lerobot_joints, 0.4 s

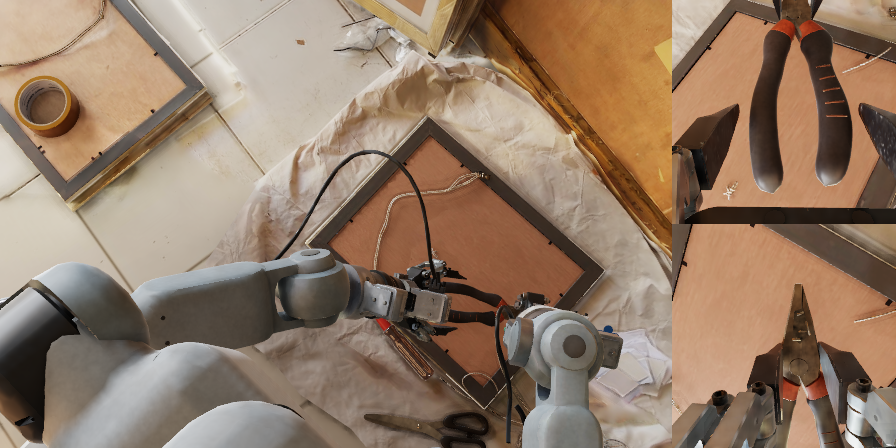R joints -51 65 -12 94 116 8 73, 390 -100 106, 18 11 -98, -83 -52 -21, 24. L joints 79 -71 0 -97 19 18 21, 341 -23 108, 51 -55 -66, -82 -53 -19, 77. Camera 137 47 1329, 13 13 -98, 69 -72 0
{"right_j1.pos": -51.2, "right_j2.pos": 65.0, "right_j3.pos": -11.8, "right_j4.pos": 94.4, "right_j5.pos": 116.3, "right_j6.pos": 7.7, "right_j7.pos": 73.0, "right_grip.pos": 24, "left_j1.pos": 78.9, "left_j2.pos": -70.6, "left_j3.pos": -0.2, "left_j4.pos": -96.8, "left_j5.pos": 18.5, "left_j6.pos": 18.1, "left_j7.pos": 21.1, "left_grip.pos": 76}

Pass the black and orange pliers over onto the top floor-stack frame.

{"right_j1.pos": -51.2, "right_j2.pos": 64.9, "right_j3.pos": -11.8, "right_j4.pos": 94.5, "right_j5.pos": 116.3, "right_j6.pos": 7.7, "right_j7.pos": 73.0, "right_grip.pos": 0, "left_j1.pos": 77.8, "left_j2.pos": -71.6, "left_j3.pos": 0.2, "left_j4.pos": -94.9, "left_j5.pos": 18.7, "left_j6.pos": 17.6, "left_j7.pos": 20.9, "left_grip.pos": 77}
